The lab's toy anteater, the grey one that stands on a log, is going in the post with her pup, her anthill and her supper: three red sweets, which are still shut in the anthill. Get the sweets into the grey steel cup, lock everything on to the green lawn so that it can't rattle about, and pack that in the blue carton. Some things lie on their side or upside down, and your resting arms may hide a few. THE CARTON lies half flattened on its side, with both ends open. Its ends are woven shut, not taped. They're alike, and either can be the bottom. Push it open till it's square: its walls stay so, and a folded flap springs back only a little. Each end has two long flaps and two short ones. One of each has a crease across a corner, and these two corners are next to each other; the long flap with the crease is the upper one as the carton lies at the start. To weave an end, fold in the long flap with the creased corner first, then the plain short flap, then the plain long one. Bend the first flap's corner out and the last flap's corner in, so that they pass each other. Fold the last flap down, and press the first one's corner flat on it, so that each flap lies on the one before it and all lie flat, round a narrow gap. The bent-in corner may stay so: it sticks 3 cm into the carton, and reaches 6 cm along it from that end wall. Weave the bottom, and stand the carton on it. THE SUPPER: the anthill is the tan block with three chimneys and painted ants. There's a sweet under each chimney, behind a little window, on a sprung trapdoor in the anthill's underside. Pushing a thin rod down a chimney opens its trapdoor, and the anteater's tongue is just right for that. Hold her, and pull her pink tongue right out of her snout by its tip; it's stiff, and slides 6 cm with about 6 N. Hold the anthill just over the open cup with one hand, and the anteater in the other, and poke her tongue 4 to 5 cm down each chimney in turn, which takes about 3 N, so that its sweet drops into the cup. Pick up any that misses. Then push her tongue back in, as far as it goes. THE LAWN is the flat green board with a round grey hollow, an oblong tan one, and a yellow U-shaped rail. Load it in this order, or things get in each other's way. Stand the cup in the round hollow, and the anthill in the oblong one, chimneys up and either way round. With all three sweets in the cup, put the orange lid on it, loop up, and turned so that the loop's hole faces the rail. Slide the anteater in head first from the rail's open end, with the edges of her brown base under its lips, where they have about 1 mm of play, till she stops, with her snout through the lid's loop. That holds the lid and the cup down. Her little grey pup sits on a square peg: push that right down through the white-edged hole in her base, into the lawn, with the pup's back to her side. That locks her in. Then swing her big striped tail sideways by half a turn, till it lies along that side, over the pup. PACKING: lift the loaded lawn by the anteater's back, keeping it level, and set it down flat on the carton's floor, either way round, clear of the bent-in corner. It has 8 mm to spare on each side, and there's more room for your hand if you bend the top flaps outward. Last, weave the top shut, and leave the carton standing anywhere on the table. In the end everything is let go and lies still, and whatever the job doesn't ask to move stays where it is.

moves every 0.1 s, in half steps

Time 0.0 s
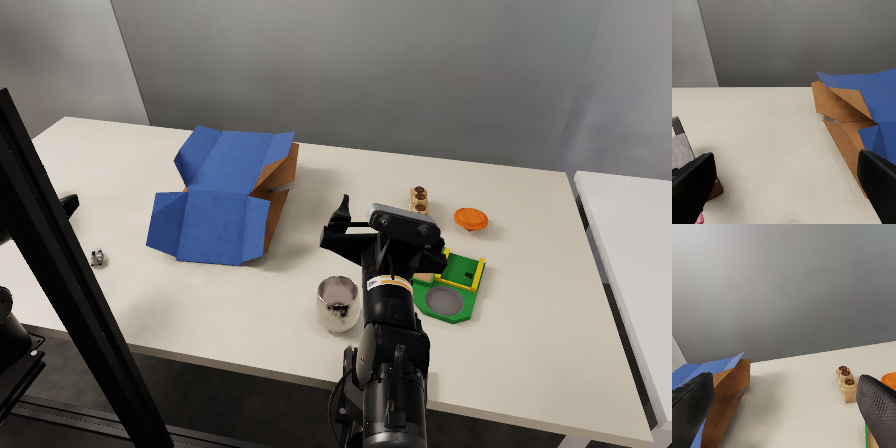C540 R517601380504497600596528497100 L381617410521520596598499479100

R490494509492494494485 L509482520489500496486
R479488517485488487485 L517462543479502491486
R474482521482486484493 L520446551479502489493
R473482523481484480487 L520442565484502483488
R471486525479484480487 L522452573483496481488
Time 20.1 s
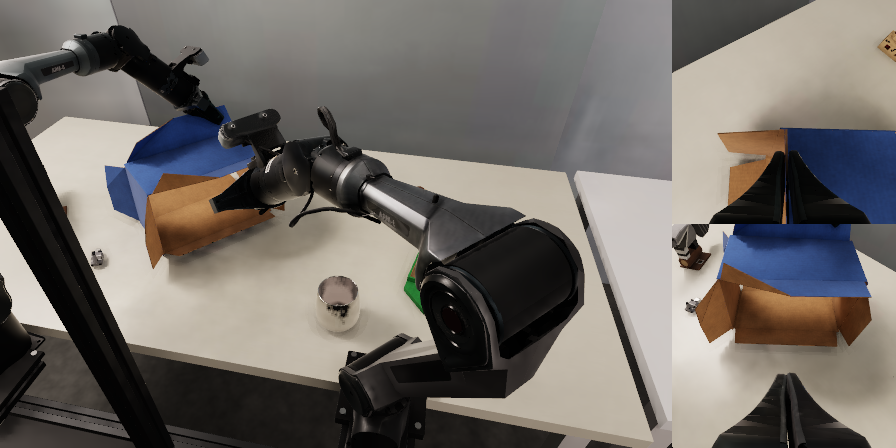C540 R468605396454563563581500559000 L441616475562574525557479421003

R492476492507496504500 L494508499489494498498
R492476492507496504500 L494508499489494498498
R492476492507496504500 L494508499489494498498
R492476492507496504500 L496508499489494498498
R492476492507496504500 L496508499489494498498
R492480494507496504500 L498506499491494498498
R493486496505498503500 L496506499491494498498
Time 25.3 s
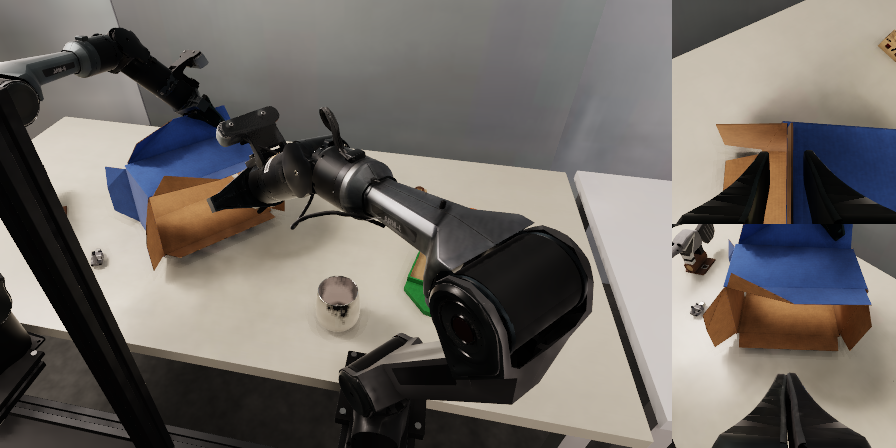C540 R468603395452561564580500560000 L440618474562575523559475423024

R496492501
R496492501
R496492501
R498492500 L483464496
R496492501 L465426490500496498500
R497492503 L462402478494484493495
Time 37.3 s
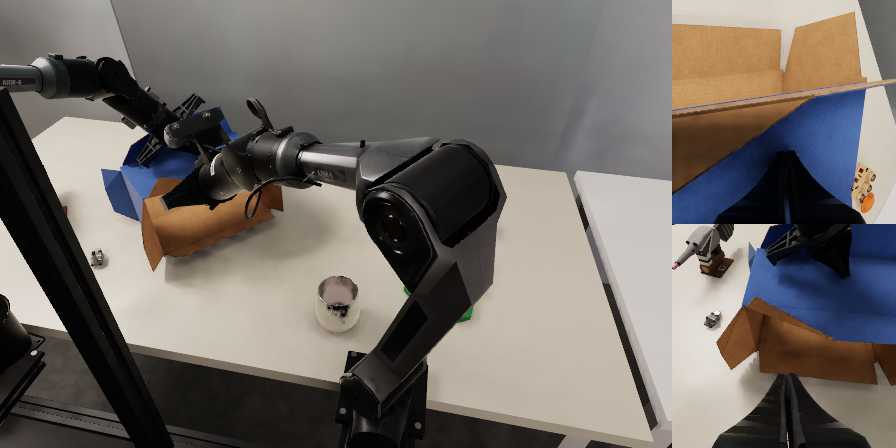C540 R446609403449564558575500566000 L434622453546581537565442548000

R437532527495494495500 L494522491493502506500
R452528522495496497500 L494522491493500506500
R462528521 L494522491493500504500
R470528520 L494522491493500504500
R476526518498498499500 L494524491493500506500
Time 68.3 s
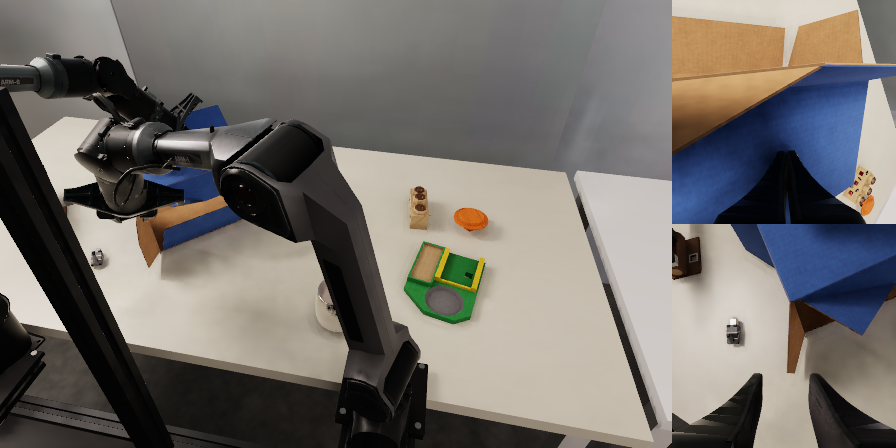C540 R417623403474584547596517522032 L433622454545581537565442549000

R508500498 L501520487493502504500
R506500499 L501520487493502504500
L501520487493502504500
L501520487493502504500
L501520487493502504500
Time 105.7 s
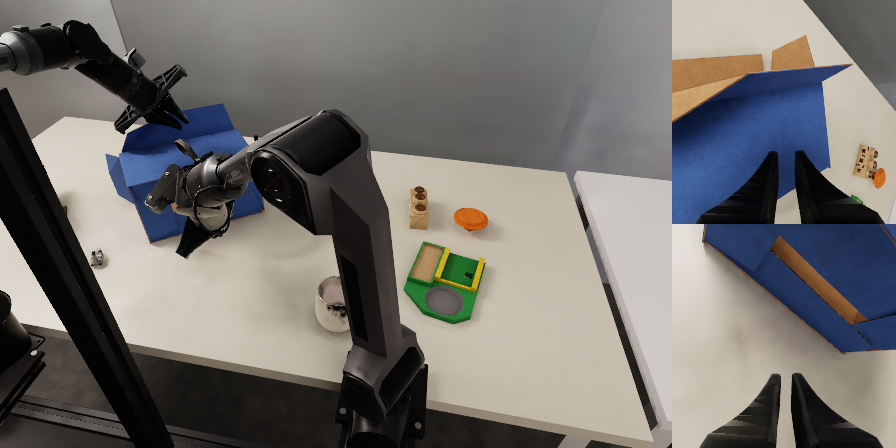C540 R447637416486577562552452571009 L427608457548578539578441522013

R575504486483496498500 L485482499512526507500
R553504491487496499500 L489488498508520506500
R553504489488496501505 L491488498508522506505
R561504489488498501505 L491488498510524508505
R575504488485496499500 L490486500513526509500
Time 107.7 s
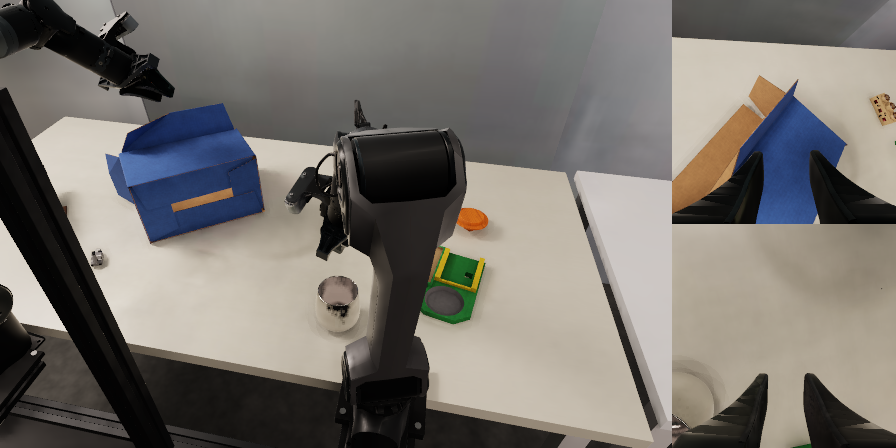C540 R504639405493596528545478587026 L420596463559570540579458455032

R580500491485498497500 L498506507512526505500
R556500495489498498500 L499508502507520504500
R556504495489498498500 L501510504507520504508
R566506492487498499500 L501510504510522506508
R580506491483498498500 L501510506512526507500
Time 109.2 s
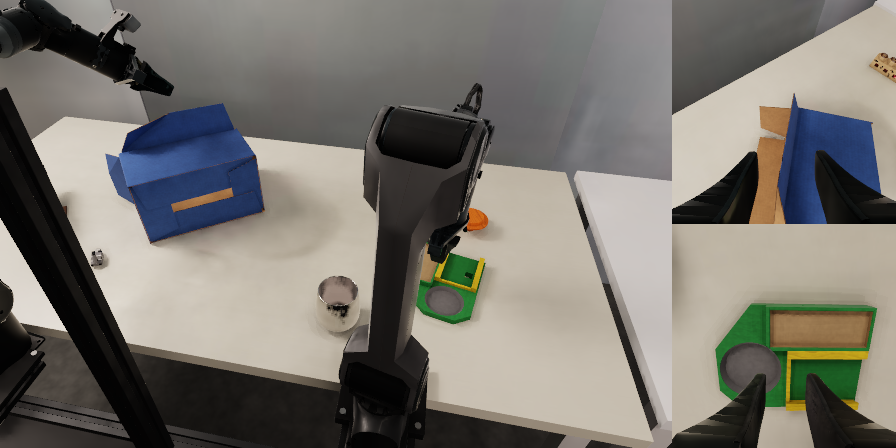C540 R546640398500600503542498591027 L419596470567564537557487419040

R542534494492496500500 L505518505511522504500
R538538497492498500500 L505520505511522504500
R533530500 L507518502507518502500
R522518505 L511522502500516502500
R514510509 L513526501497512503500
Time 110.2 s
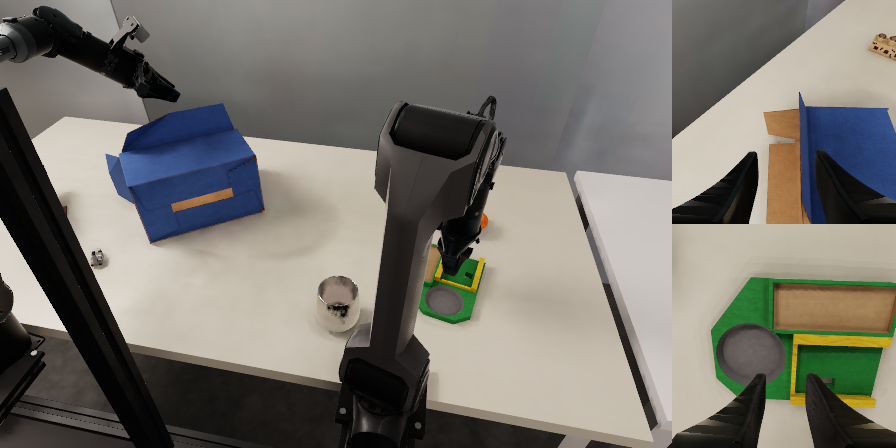C540 R551645395499600497541503591027 L421601475569564534546497411040

R509506510 L513526493493510504500
R509506510 L510522491493508504500
R509506510 L508518490492508502500
R508506508 L506516490492506502500
R508506506 L505514488492506502500
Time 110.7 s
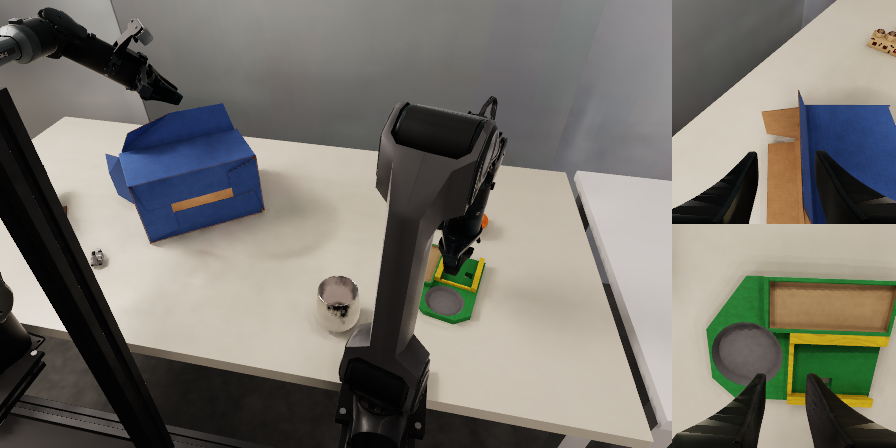C540 R552645396500600497541503591027 L421603475569564532544497410040

R503504505 L505514488494504501500
R503502503 L506514490494504501500
R503502503 L506514490494504501500
R501502504 L505516488492506502500
R501502504 L505516488492506502500
R501502504 L505514488492506500500
R501502504 L505514488492504500500
R501502504 L505514488492504502500
L506514490494504501500
L506514490494504501500
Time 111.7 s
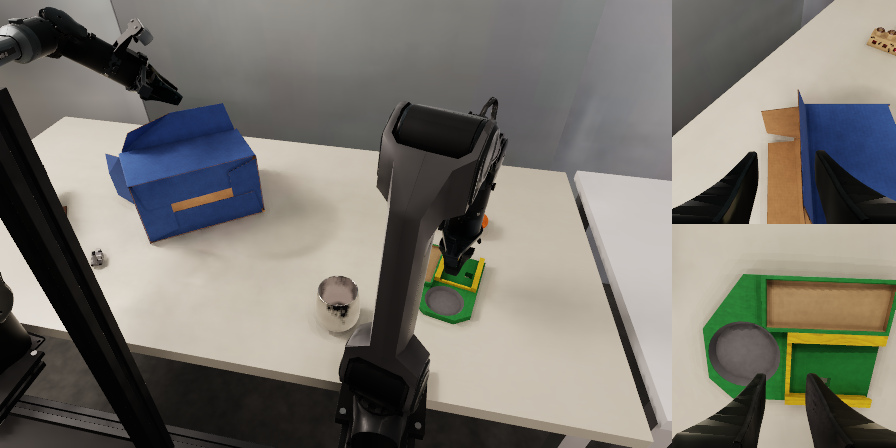C540 R552645396500600498541502591028 L421603475569565532544497410040

L506514490494504499500
L505514488492504500500
L505516488492504500500
L519534485494506499500
L529550483498506499500
L529550483498506499500
L526544490
L523534494
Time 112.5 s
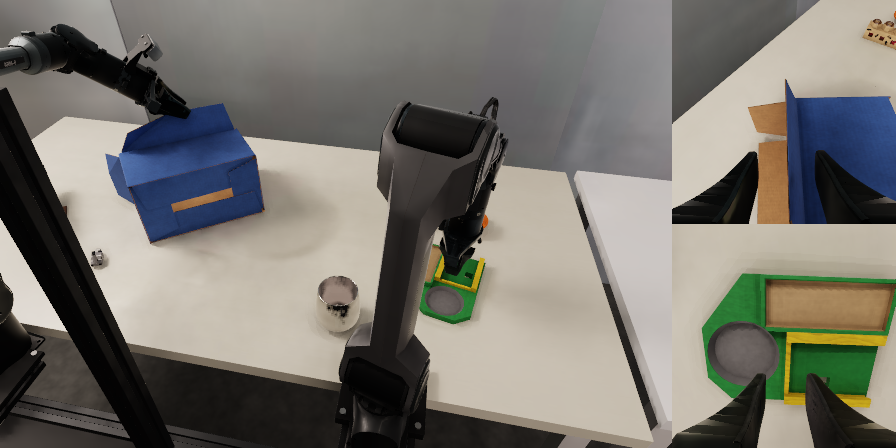C540 R552645396500600498541502591028 L425609473570565530542497409040

L523534494499502496500
L519530493
L516530496
L516530496
L516532496494502499500
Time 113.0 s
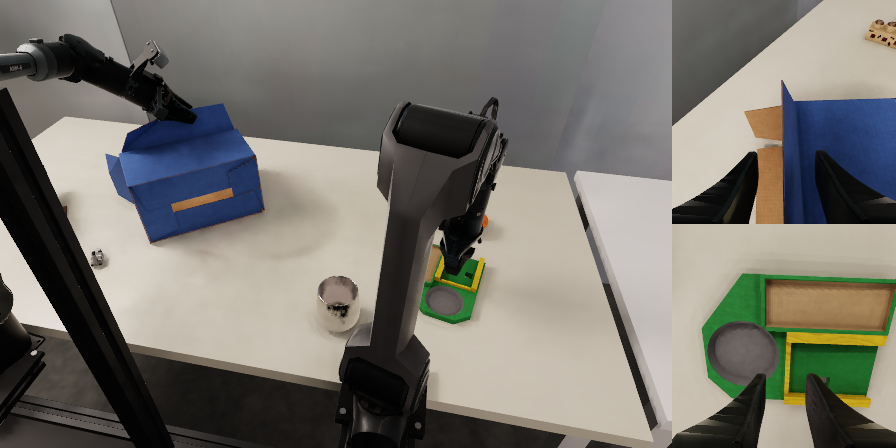C540 R552645396500600498541502591028 L428612473571563531541499409040

L516534496494502499500
L516534496494502499500
L511528495494502499500
L509524494494502499500
L507520494494502499500
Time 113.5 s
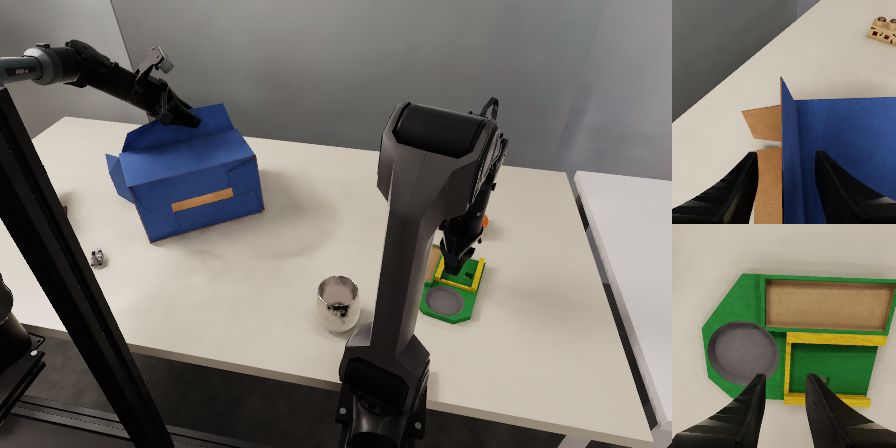C540 R552645396500600498541502591028 L429615474571563531541499409040

L506518492494502499500
L506518492494502499500
L506518492494502499500
L506518492494502499500
L506518492494502499500
L507514494494502499500
L505508495
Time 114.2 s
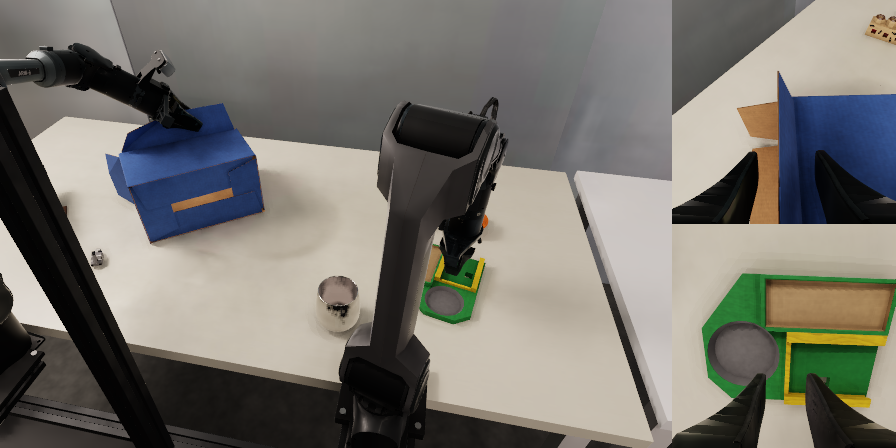C540 R552645396500600498541502591028 L429616474571564530541497409040

L503504495
L501504496
L501504496
L503502495
L503504495
L503504495
L503502495
L503504495
L503504495
L503504495
L503504495498500500460
L503504495498500500460
L501502498498500500476
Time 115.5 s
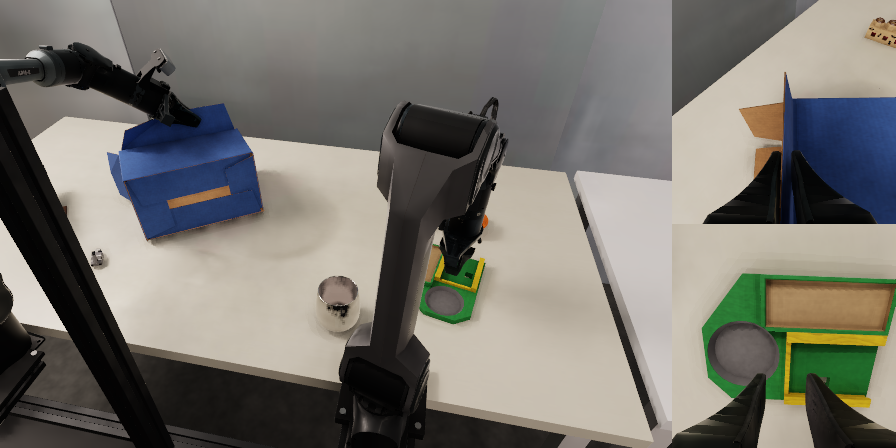C540 R552645396500600498541502591028 L430616473571563530542497409005

L501506496498502500494
L500508498
L498508499
L498508499
L498508499
L498508499
L498508499
L498508499
L498508500
L498508500
L498508500
L498508500
L498506500
L498506500
L498506500
L500506500
L500506500
L500506498
L479484499510490506497
L461462499519480512497
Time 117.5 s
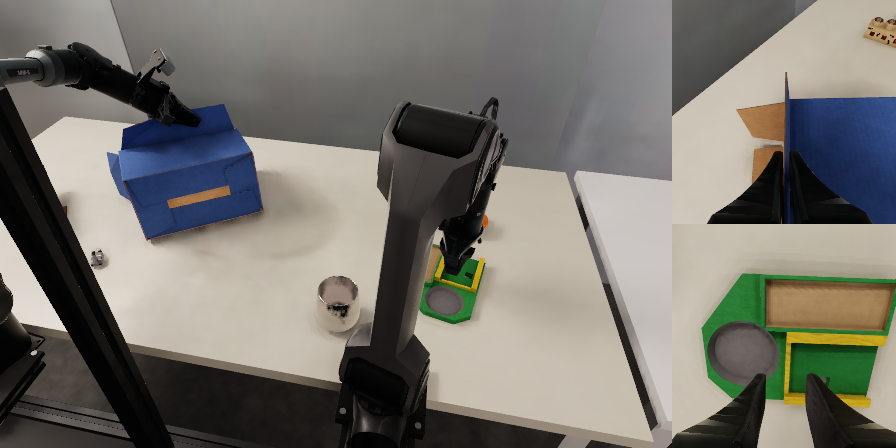C540 R552645396500600498541502591028 L429616473570564532542498409004

L451454501527472516497
L448444508535468518497
L466440502540470519497
L482440494542474521497
L503446477542480521497
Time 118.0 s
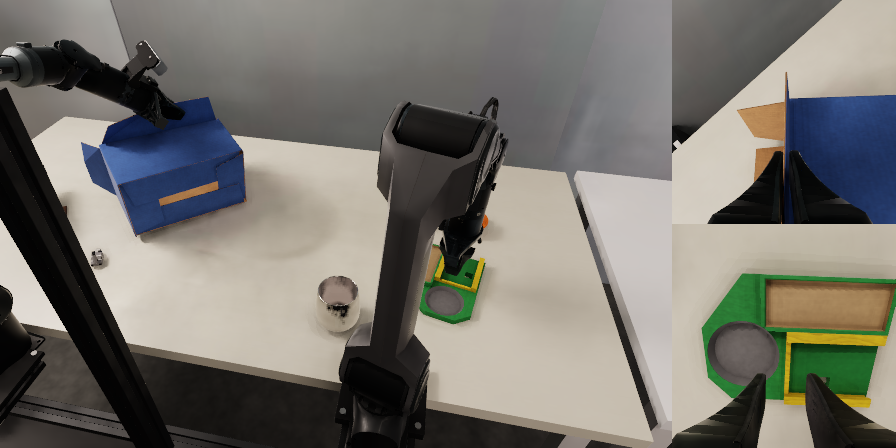C540 R552645396500600498541502591028 L423610471553564555554524419004

L516450465544486522497
L532458453545494518497
L540464445546500514497
L528472462535502508497
L533478459529506501498
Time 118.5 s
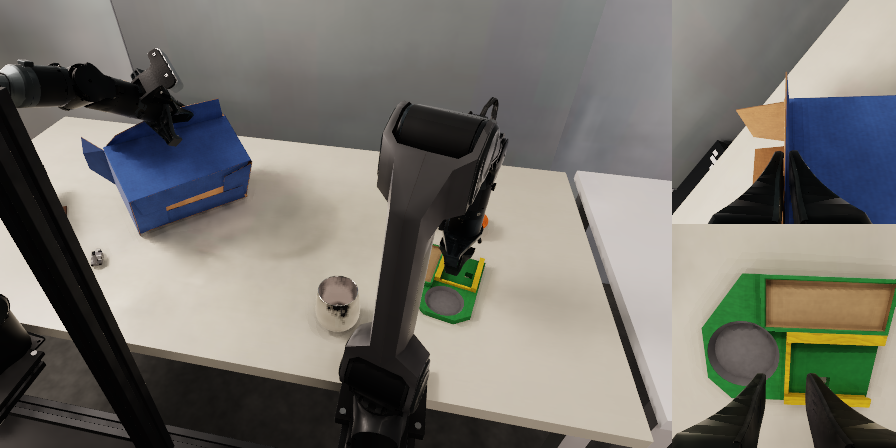C540 R552645396500600498541502591028 L430606461546555570549550429003

L543484449526508498498
L541486449524508496498
L539496458522504491498
L527496475516496490498
L514502489509488494498
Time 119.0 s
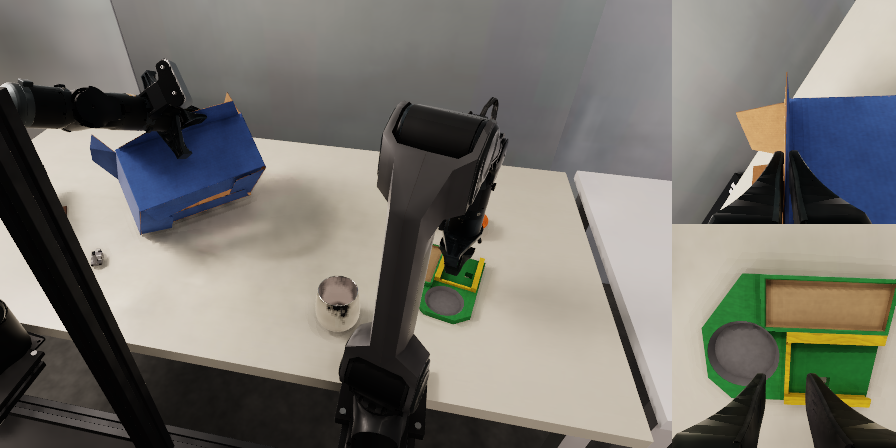C540 R552645396500600498541502591028 L439602452553541574542563435003

L498520490493480504498
L506532474495472512498
L509534469495472514498
L520542454496474517498
L526546446500476516498
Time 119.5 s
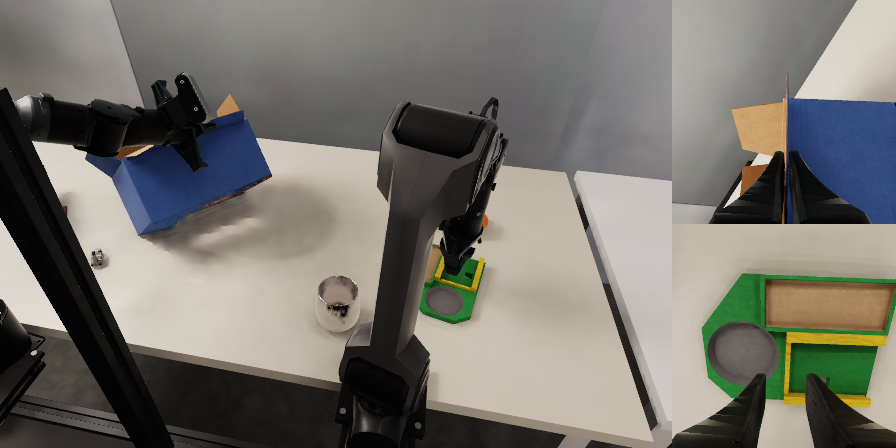C540 R552645396500600498541502591028 L444605447541540582544570444003

L520540454500478516498
L520546454502484518498
L522548454503486520498
L517536461504488516498
L516526465507492511498
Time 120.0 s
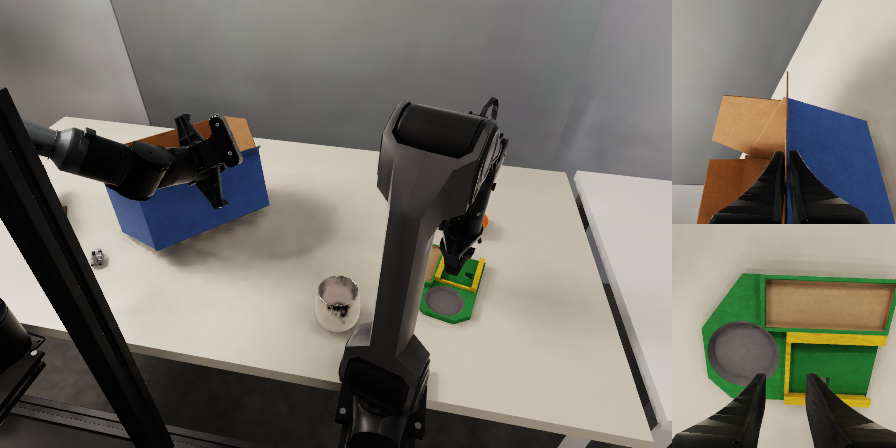C540 R552645396500600498541502591028 L451616436530543585537577448003

L516516472510494506498
L510504483509494502498
L509500486510494498498
L509498487510494498498
L509498487509494496498
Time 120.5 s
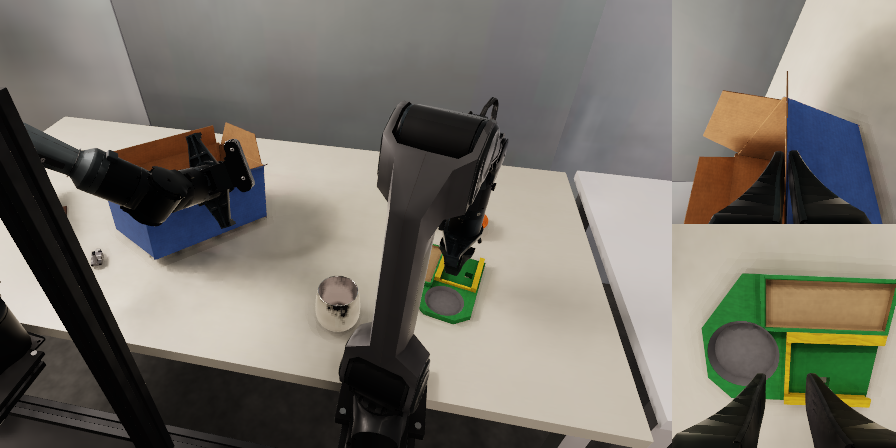C540 R552645396500600498541502591028 L454622432525542587532581451003

L506490492509496494498
L505488495508496492498
L507490494507498494498
L508494492507498494498
L510496489507498494498
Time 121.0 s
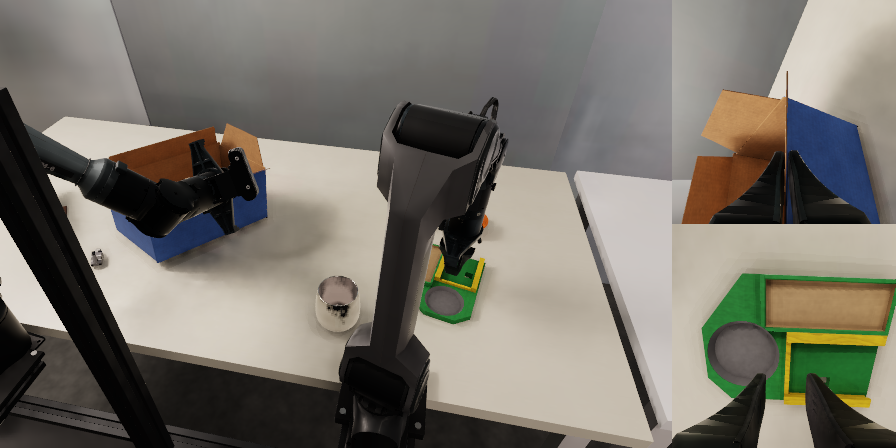C540 R552645396500600498541502591028 L455623431524539589532583455003

L512498489505498497498
L510500489
L508498492
L507496494501500494498
L505496497499500494498
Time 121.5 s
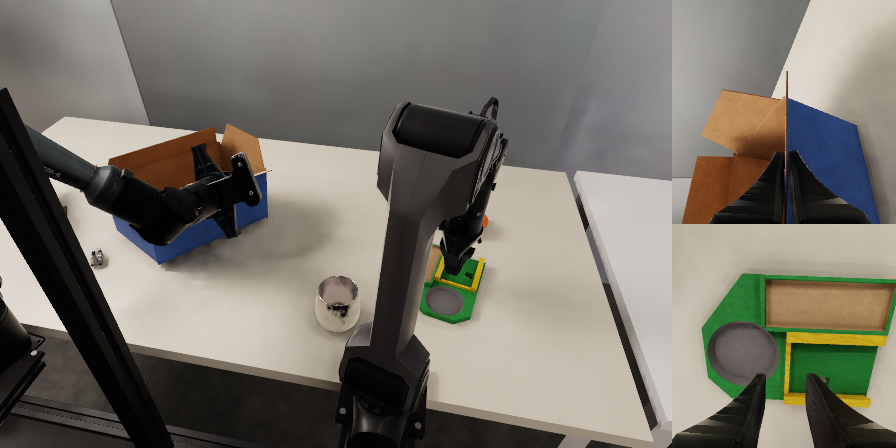C540 R552645396500600498541502591028 L456623429523536590531585458003

L505496497499500494498
L505496497499500494498
L507496496499500494498
L507496496499500494498
L505496497499500494498
L505496497499500494498
L505496497499500494498
L505496497499500494498
L505496497499500494498
L505496497499500494498
L505496497499500494522
L505496497499500494522
L503496497499500494514
L502492500
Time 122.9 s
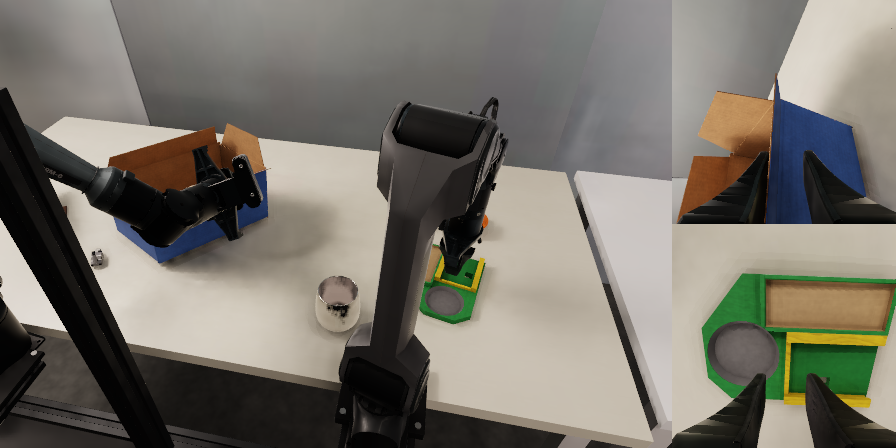C540 R552645396500600498541502591028 L457624429523537590533584457023

L500490502
L500490502
L500490502
L500490502
L500490502
L500490500
L498492500
L498492500
L498492500
L498494500
L498492500
L498492500
L498492500
L498492500
L498492500
L499494502
L500496500
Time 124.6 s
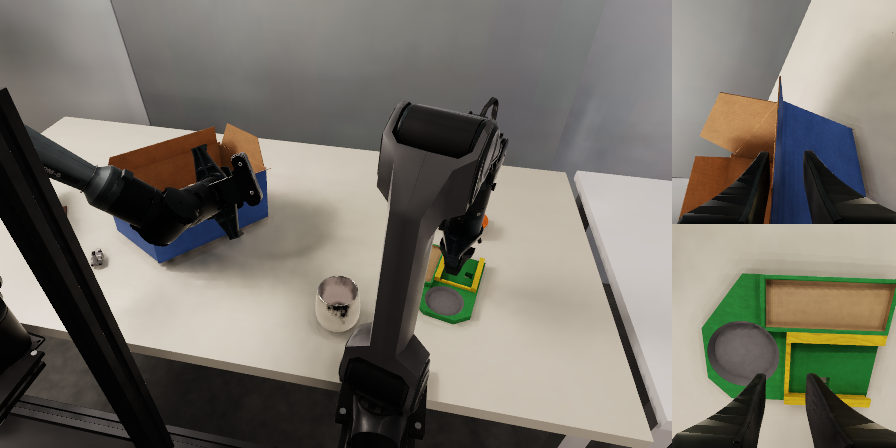C540 R552645396500600498541502591028 L457624429524537590534584457023

L500498500
hold
L507480476501504498500
L515460449501506494500
L533452467499516486500
L544452502499522478500
L548454530495528470500
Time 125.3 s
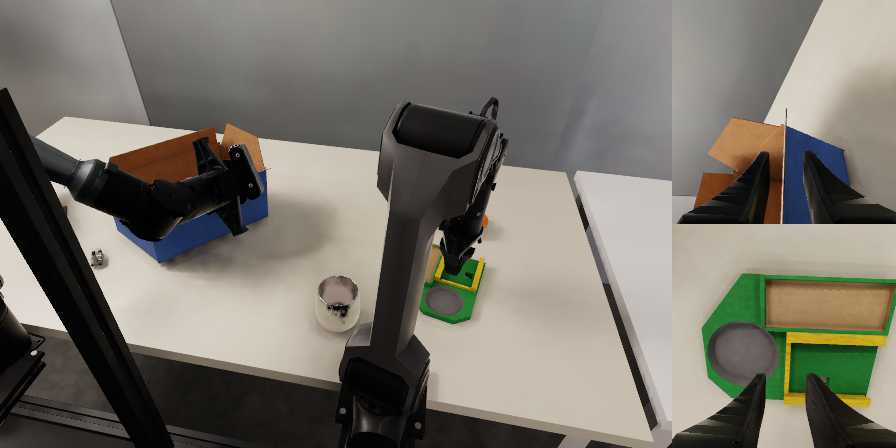C540 R552645396500600498541502591028 L463616424536535587537580452023

L551454539492532467500
L539452544488532466500
L529452544486532468500
L502458551479528472506
L479464557472526478506
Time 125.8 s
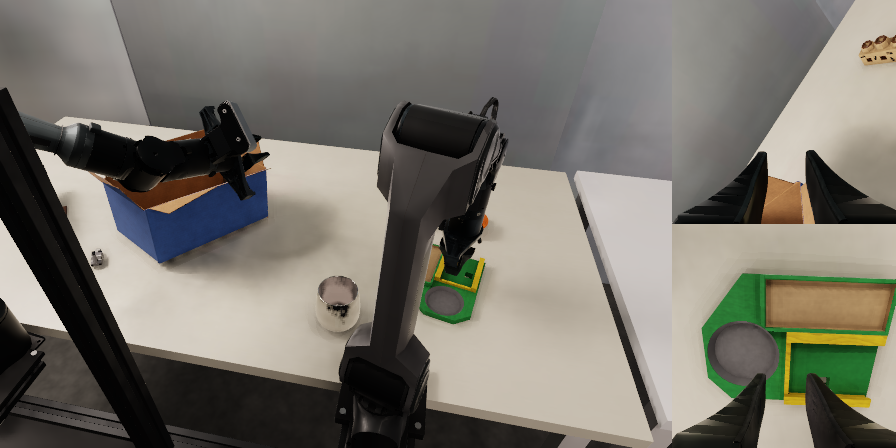C540 R552645396500600498541502591028 L468607435560533573543564436028

L479478540478518487500
L463494534477508497500
L448504533476500502500
L431506539472496505500
L421506539473490507500
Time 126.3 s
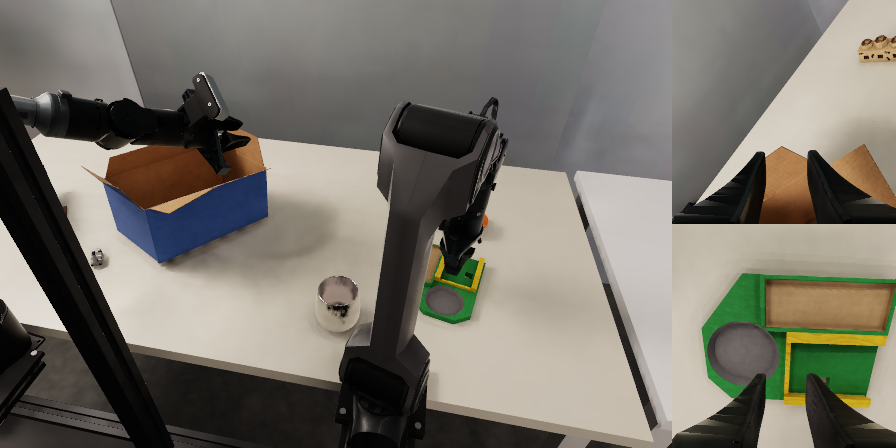C540 R552645396500600498541502591028 L457606443563544565543550425029

L418508536476486510500
L417510532476482512500
L418508528480478513500
L422506525485478514500
L433502520486480511500
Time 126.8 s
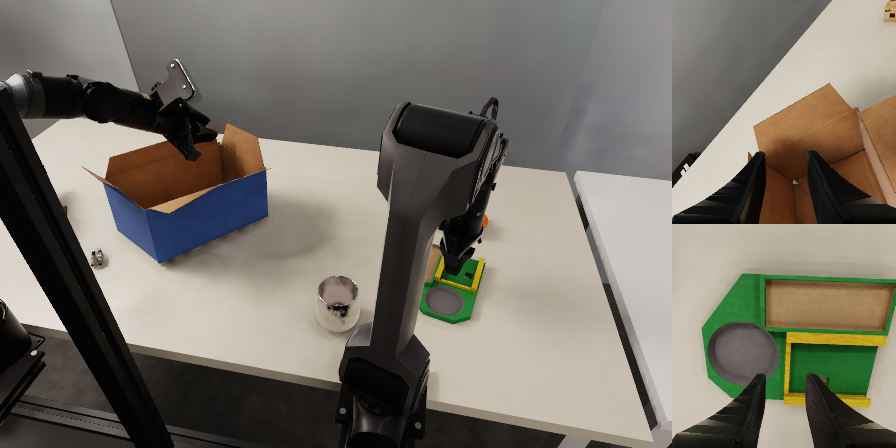C540 R552645396500600498541502591028 L441607449551557564548543424029

L444500515490484509500
L460500512493488506500
L470504513495492505500
L477508516497492505500
L479508515497494505500
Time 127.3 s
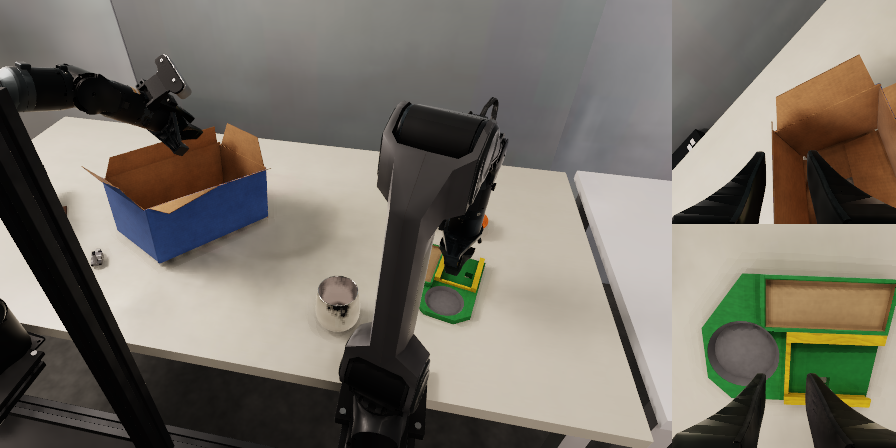C540 R552645396500600498541502591028 L434607451544562565552541425029

L481512515497494505500
L483514514496494507500
L483516516495494505500
L483518516495494505500
L487516513497496505500
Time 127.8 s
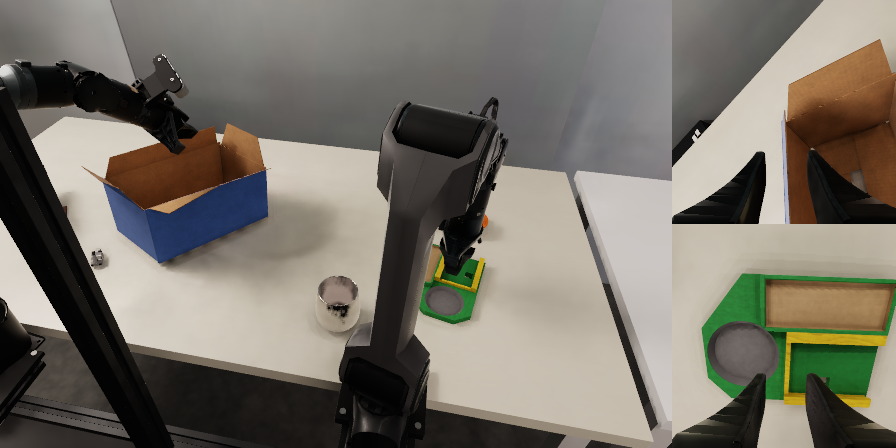C540 R552645396500600498541502591028 L431609453540564565554542426029

L492512508
L496510507
L496508507
L497508505
L497510505
L497510505
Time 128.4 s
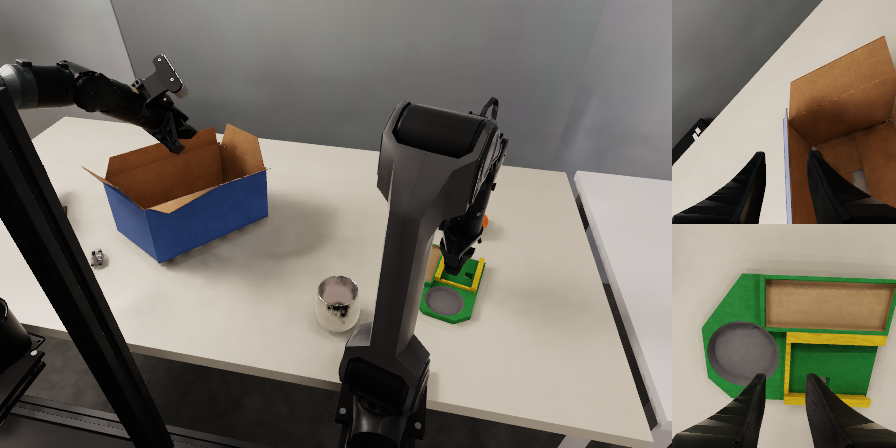C540 R552645396500600498541502591028 L431609454540564566554542427029

L497510505
L497510505
L497510505
L497510505
L497508505
L497506505
L497506503
L497506503
L497504503
L497504503
L497504503
L497504503
L497506505
L497504503
L497504503
L506518515496498499500
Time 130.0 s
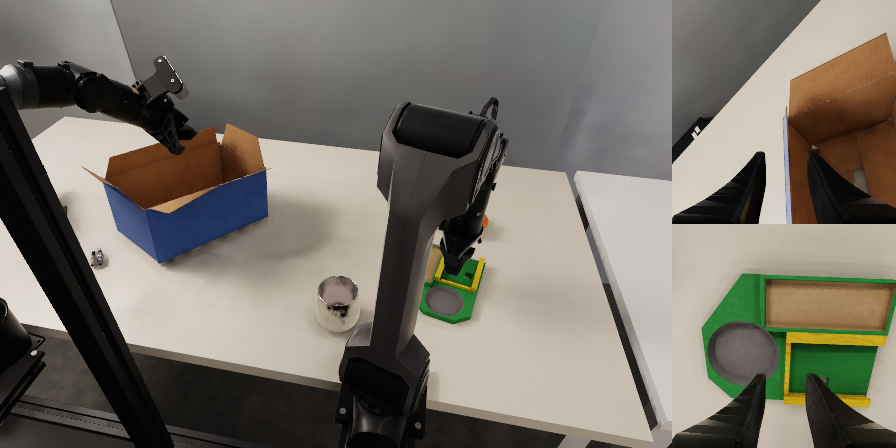C540 R552645396500600498541502591028 L431610454539565565554542427029

L512528526493496498500
L514532532493496496500
L515526529494496493500
L512518526499498494500
L509514522
